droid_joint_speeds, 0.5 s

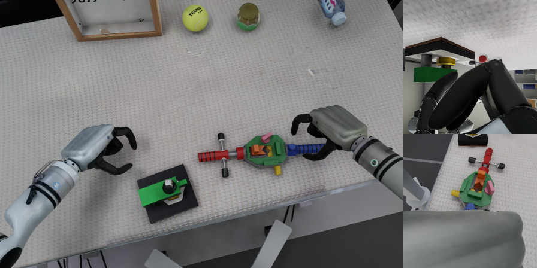R joints 16 -77 15 -107 -62 46 -29, 322 -209 48, -11 69 -72, 99 15 0, 47, tips -19 91 117, -33 130 136, -29 87 77, -41 86 60, -60 81 54. L joints -37 -80 -6 -77 99 41 -36, 372 164 61, -33 -80 -50, 92 -38 1, 32, tips 18 93 114, 42 119 139, 36 84 80, 49 85 63, 64 81 53. Camera 154 62 770, 31 -8 -95, -22 -98 0

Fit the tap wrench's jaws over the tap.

[-0.02, -0.05, -0.01, 0.00, 0.02, 0.06, -0.04, 0.55, 0.000, 0.000, 0.000, 0.000, 0.000, 0.000, 0.000, 0.000, 0.000, 0.000, 0.000, 0.000, 0.000, 0.000, 0.000, 0.00, 0.00, 0.00, 0.00, 0.01, 0.00, -0.01, 0.61, 0.000, 0.000, 0.000, 0.000, 0.000, 0.000, 0.000, 0.000, 0.000, 0.000, 0.000, 0.000, 0.000, 0.000, 0.000]
